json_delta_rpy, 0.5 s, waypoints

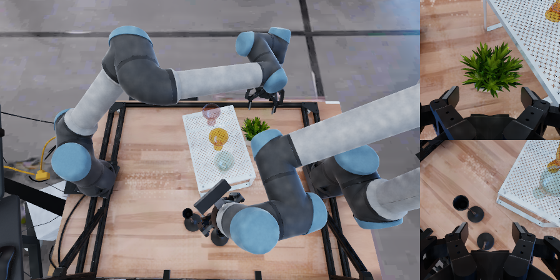R -164 -15 301, 28 26 -92, 68 -73 0, 61. L 249 -202 167, -57 13 -81, 20 98 2, 85. Camera -283 -15 1031, 42 2 -91, 1 -100 -1

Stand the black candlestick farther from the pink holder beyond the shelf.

{"right": {"position": {"x": -0.8, "y": 80.9, "z": 0.7}, "rotation": {"roll": -15.9, "pitch": 16.0, "yaw": -3.0}}, "left": {"position": {"x": 13.5, "y": -6.7, "z": -92.9}, "rotation": {"roll": 3.5, "pitch": 20.5, "yaw": -0.5}}}
